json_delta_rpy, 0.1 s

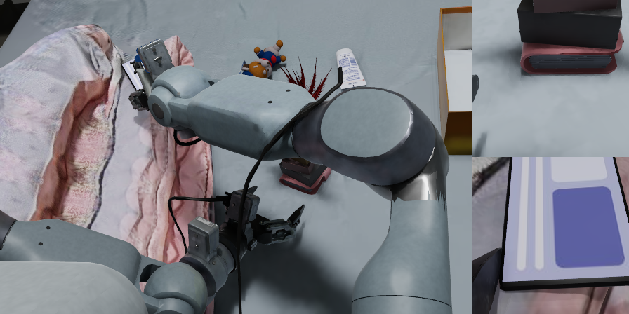R 721 234 154, 66 51 -55, 57 -82 -6, 72. L 526 -21 45, 84 -40 -36, -43 -90 0, 101. Camera -18 -202 850, 60 26 -76, 13 -96 -23

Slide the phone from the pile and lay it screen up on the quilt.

{"right": {"position": {"x": 1.6, "y": -0.4, "z": 4.6}, "rotation": {"roll": 0.2, "pitch": -0.3, "yaw": -0.1}, "grip": 0.54}, "left": {"grip": 1.00}}
